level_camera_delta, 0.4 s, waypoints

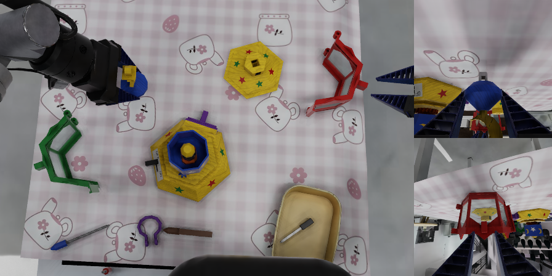R 332 868 287, -72 64 26, -34 -1 -94, 34. L -147 918 310, 50 87 -2, 2 1 100, 54. Camera 968, 0 98 21, 100 0 0

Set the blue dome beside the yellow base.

R501500500500500500499 L502505501501501499460
